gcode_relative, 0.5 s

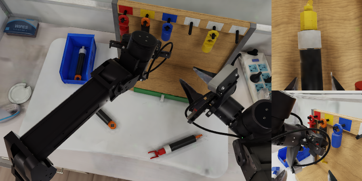R 415 -80 292, 60 80 -1, 80 -60 -3, 49. L 557 60 233, 89 -2 -45, 3 100 2, 42. Camera 120 1 817, 40 8 -91, 19 -98 0

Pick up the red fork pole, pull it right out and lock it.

T1 G91 G1 X-16.2 Y0.3 Z-19.1 A-14.2 B-2.5 C-2.2 S48.7
T2 G91 G1 X-51.4 Y2.9 Z23.6 A-3.0 B0.4 C0.8 S43.6
